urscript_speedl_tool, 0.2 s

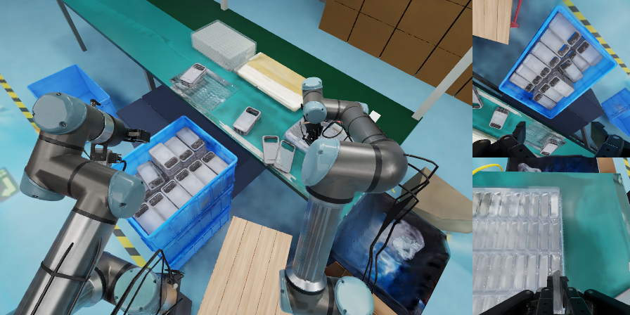R 384 964 710, 24 94 -24, -71 0 -71, 13. L -293 618 465, 4 88 48, -100 1 6, 88. Camera 1039, 2 84 55, 100 -3 0

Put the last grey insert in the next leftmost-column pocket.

speedl(in_tool([-0.057, 0.000, -0.018, 0.00, 0.00, 0.00]), a=5) # right
rq_move(220) # right
speedl(in_tool([0.000, 0.000, 0.000, 0.00, 0.00, 0.00]), a=5) # left
rq_move(0) # left
